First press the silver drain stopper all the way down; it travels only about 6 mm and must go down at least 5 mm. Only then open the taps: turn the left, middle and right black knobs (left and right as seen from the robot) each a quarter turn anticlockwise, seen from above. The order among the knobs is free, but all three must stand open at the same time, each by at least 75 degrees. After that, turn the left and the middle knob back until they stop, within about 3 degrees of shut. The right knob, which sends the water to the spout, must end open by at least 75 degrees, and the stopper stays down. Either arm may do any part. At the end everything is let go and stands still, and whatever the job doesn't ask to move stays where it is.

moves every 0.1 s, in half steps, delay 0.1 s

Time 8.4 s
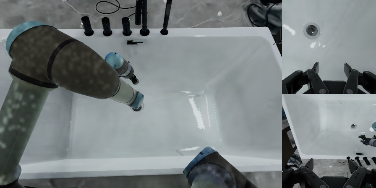C563 R592586332500588548400502497088 L490731399525591533445486582066

L424274486507532514500
L419286468506532511500
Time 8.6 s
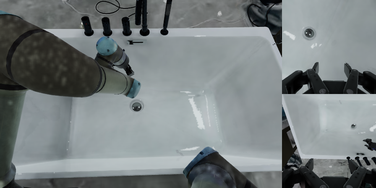C563 R592586332500588548400502497088 L484710399524592532454482587066

L416304456506530511500
L420324445505528510500
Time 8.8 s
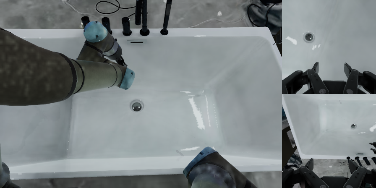C563 R592586332500588548400502497088 L476691396524592531464479591066

L425348439505524510500
L434374439503520508500
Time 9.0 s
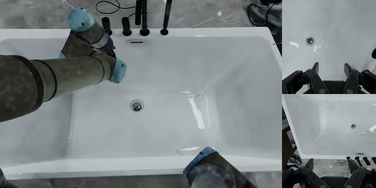C563 R592586332500588548400502497088 L469676391524592530473476593066

L444402445503518505500
L458428457502514504500
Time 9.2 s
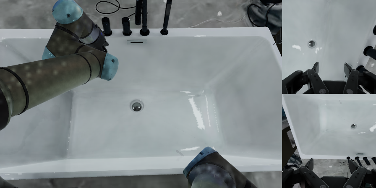C563 R592586332500588548400502497088 L463665386523593530479475594066

L474456472500508503500
L488480487
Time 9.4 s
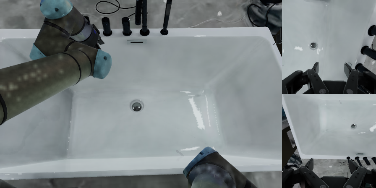C563 R592586332500588548400502497088 L460659382523593529483474595066

L496494496
hold
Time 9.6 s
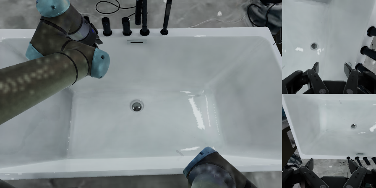C563 R592586332500588548400502497088 L459658381523593529484474595066

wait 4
L502500504
L508498518500504503500
L515496537500510506500
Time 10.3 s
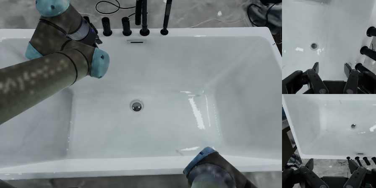C563 R592586332500588548400502497088 L459658381523593529484474595066

L523494558498516509500
L531494573496522510500
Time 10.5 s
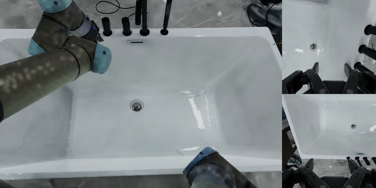C563 R592586332500588548400502497088 L460657385522593528488474596066

L536494586495526512500
L538496595495530512500
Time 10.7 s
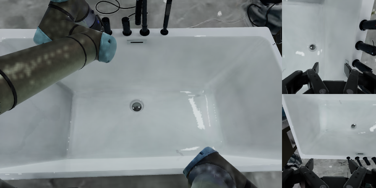C563 R592586332500588548400502497088 L463656392521594526495475597066

L542498601494532513500
L542500604492534515500
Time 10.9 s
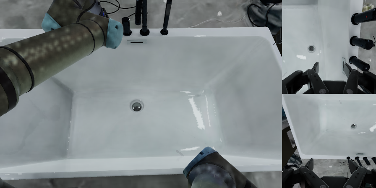C563 R592586332500588548400502497088 L466656400519596522506476597066

L540502602492538515500
L540506600492540515500
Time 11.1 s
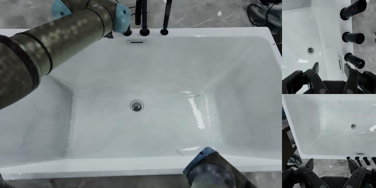C563 R592586332500588548400502497088 L470655410517597518517479596066

L538510593491540513500
L535514584489538512500
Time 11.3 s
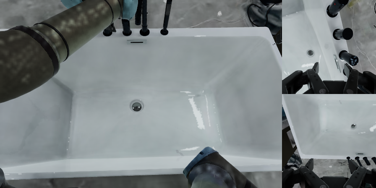C563 R592586332500588548400502497088 L473656419515598514530482594066

L531516573489538512500
L528520562491538510500
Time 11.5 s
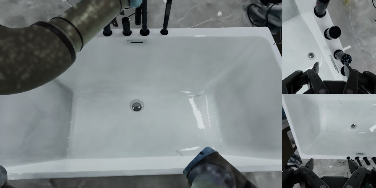C563 R592586332500588548400502497088 L476657426512599509541487590066

L522522551489538509500
L518522540489534506500
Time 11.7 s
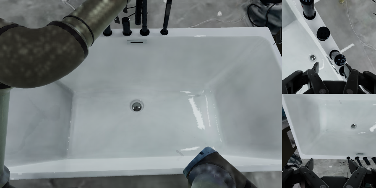C563 R592586332500588548400502497088 L478658432510599505552491585066

L515522532489530506500
L509522524492526506500
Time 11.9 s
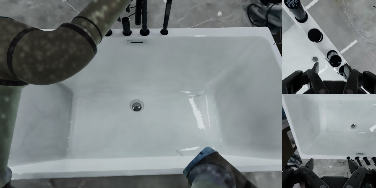C563 R592586332500588548400502497088 L479660435508600500561495579066

L507520517493522505500
L505516510496516502500
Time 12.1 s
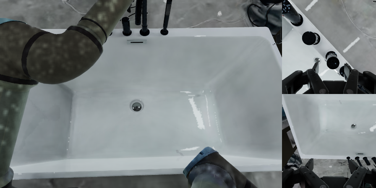C563 R592586332500588548400502497088 L480661437506600497567498574066

L506510505497510500500
L504506501
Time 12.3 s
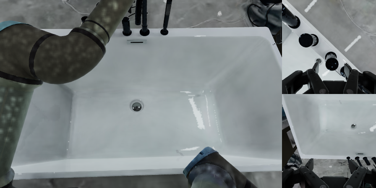C563 R592586332500588548400502497088 L480662438505600496571499571066

L503504500
L503504500
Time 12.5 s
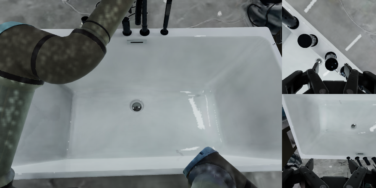C563 R592586332500588548400502497088 L480662438505600495572500570066

hold
hold
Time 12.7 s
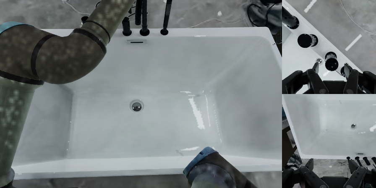C563 R592586332500588548400502497088 L480662438505600495572500570066

hold
hold
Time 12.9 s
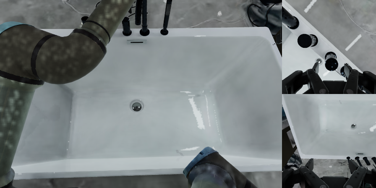C563 R592586332500588548400502497088 L480662438505600495572500570066

hold
hold
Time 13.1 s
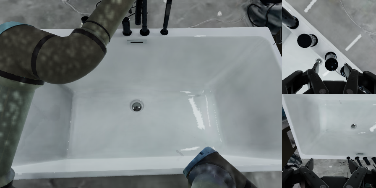C563 R592586332500588548400502497088 L480663438505600495572500570066

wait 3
L500512500
L501524499
L501530499
L501530499500500500491
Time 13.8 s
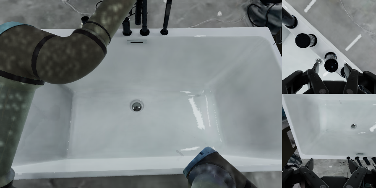C563 R592586332500588548400502497088 L481666438505600495572500570066

L503526500503500500491
L501522499500500500492
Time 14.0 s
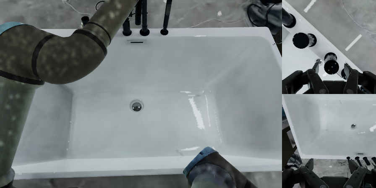C563 R592586332500588548400502497088 L481668438505600495572500570061

L501514499500500500485
L500508500500500500486
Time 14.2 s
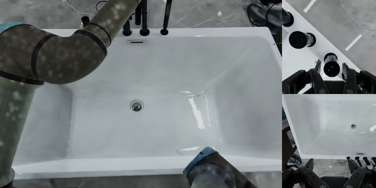C563 R592586332500588548400502497088 L481670438505600495572499570057

L499512499500500500485
L499506499
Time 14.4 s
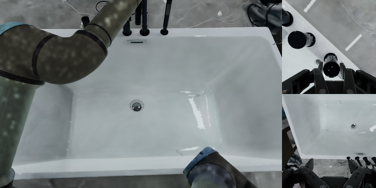C563 R592586332500588548400502497088 L481672438505600495572500570043

L499498501500498500478
L499498501500496500478
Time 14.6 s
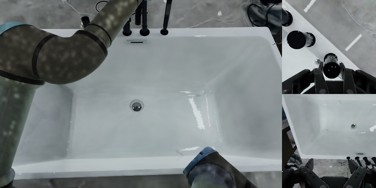C563 R592586332500588548400502497088 L481672438505600495572500570042

L499496501499458501479
L499496501497422503479
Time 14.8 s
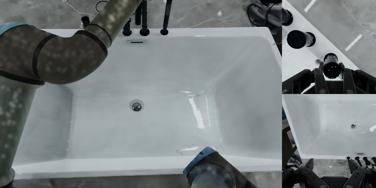C563 R592586332500588548400502497088 L481672438505600495570500572041

L499496501496386504479
L499496501495378506490
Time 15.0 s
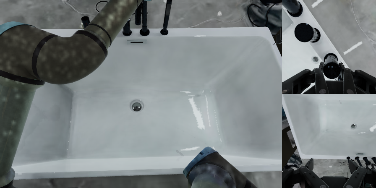C563 R592586332500588548400502497088 L481672438505600495547502588041

L499496501495370506490
L499496501493370505490
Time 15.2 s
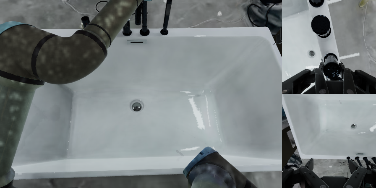C563 R592586332500588548400502497088 L481672438505600495510504599041

L499496499493376505490
L499496499493384505490
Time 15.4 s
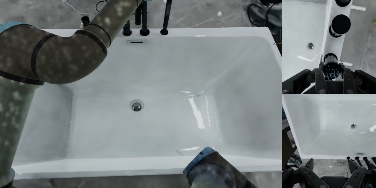C563 R592586332500588548400502497088 L481672438505600496470506595041

L499496499497428503490
L499496499499470501490
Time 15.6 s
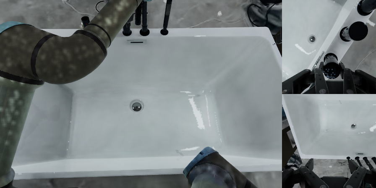C563 R592586332500588548400502497088 L481672438505600496440507579041

L499494499500500500525
L499494499500500500525
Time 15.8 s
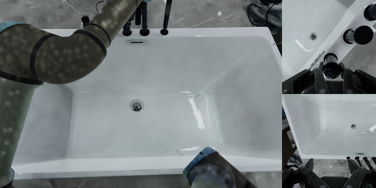C563 R592586332500588548400502497088 L481672438505600496434507575041

L497482500500500500525
L496470502500502500516
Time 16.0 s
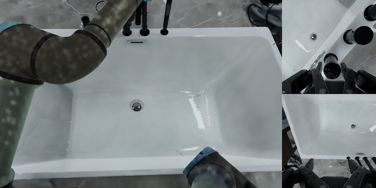C563 R592586332500588548400502497088 L481672438505600496435507575057

L493460502
L493474502
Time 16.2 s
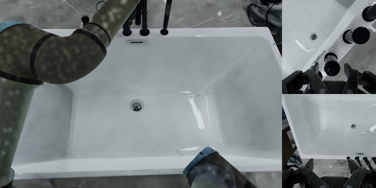C563 R592586332500588548400502497088 L481669438505600496435507576066

L483482501500508500500
L473486500501514501500
